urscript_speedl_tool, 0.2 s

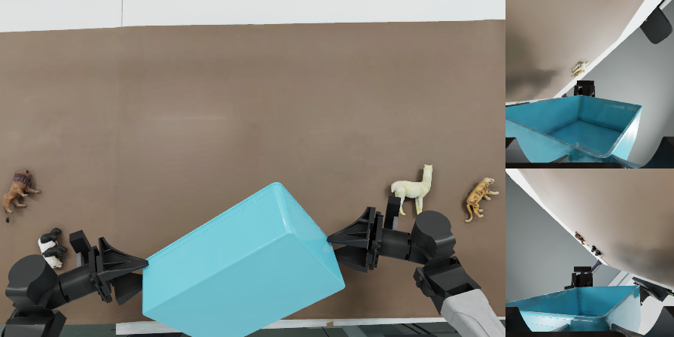R 158 694 -68, -93 32 18, 10 69 -72, 47. L -215 652 -113, 90 27 35, -8 -68 73, 47. Camera 865, -1 99 14, 100 1 0

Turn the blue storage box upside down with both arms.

speedl(in_tool([0.027, 0.038, 0.014, -0.27, 0.21, 0.57]), a=5) # right
rq_move(103) # right
speedl(in_tool([0.047, -0.036, 0.023, 0.28, 0.24, -0.58]), a=5) # left
rq_move(107) # left
